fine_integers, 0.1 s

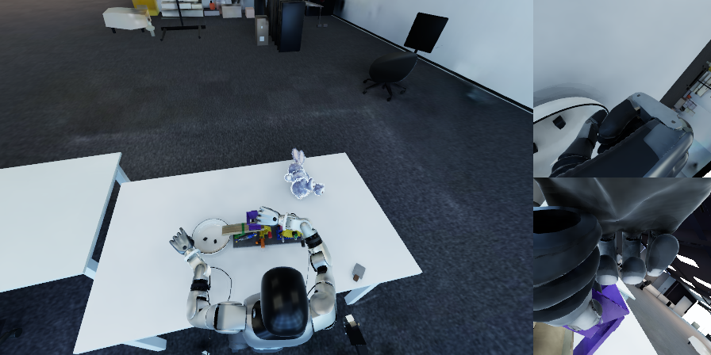R 382 42 162, 50 30 -81, 4 -94 -33, 3, tips 9 -88 130, 7 -103 128, 13 -77 86, 27 -80 86, 39 -82 70. L 357 384 79, 76 14 -63, 42 63 65, 33, tips 7 70 135, 3 116 134, 10 78 86, 25 81 82, 38 84 71. Camera -129 50 1011, 66 -4 -75, -4 -100 2
38163,4199,16216,-27067,706,-7376,279,898,-8786,12972,729,-10310,12787,1295,-7662,8640,2747,-7952,8615,3944,-8232,7013,35737,38408,7896,9224,21392,6090,3324,707,6974,13529,322,11638,13384,1028,7798,8555,2459,8067,8159,3825,8398,7087

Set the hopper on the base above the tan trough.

38161,4201,15935,-27089,726,-7325,0,895,-8770,12982,729,-10303,12784,1293,-7664,8632,2751,-7951,8631,3944,-8232,7013,35736,38387,7897,9234,21381,6080,3632,724,7040,13507,339,11562,13369,1024,7800,8543,2459,8067,8158,3823,8401,7077
